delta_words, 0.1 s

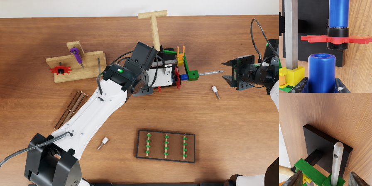R 283 713 370, -40 75 52, 12 61 -78, 41. L 12 710 341, 24 86 44, 13 42 -90, 22. Camera 881, -2 93 37, 100 2 0

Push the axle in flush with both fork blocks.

R down 21 away 5 tipnear 3 cw 1 open 1 L right 0 close 11
